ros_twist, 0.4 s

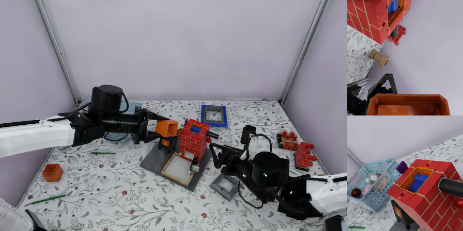R 236 -117 197, 87 48 -13, 34 -76 -55, 61. L 276 58 250, 26 -90 -34, 49 -18 85, 48. Camera -184 17 678, 77 1 -64, 1 -100 -1

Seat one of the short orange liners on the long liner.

right_twist: {linear: {x: 0.001, y: -0.001, z: -0.002}, angular: {x: 0.00, y: 0.00, z: 0.00}}
right_gripper: {position: 0.062}
left_twist: {linear: {x: 0.029, y: -0.022, z: -0.003}, angular: {x: 0.47, y: -0.49, z: -0.06}}
left_gripper: {position: 0.036}
